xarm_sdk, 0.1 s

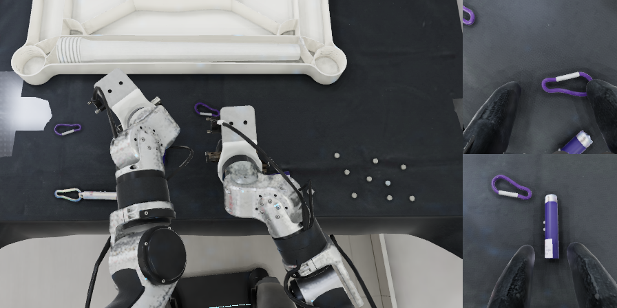R 352 -51 30, 64 0 -77, 0 -100 0, 26. L 409 112 23, 39 29 -87, 58 -82 -2, 57. Camera 149 -8 719, 26 -5 -96, -11 -99 3
right.set_servo_cartesian([352.3, -51.5, 29.8, 179.9, -39.4, -0.1])
right.set_gripper_position(287)
left.set_servo_cartesian([409.2, 112.1, 22.6, -179.0, -29.0, 34.9])
left.set_gripper_position(619)

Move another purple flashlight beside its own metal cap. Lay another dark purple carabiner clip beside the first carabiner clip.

right.set_servo_cartesian([356.3, -53.5, 23.7, 179.8, -39.1, -0.3])
right.set_gripper_position(299)
left.set_servo_cartesian([410.7, 110.7, 24.5, -179.6, -28.7, 35.4])
left.set_gripper_position(629)
